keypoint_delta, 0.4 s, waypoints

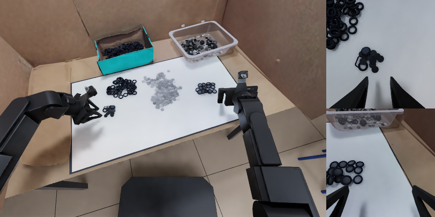R 302 513 388, 10 53 84, 99 -14 -3, 99. L -270 522 281, 45 85 28, 53 0 -85, 34. Base. Camera 590, 0 87 50, 100 0 0

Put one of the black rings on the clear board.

R500500500 L500500500502500496497500504 B520500492
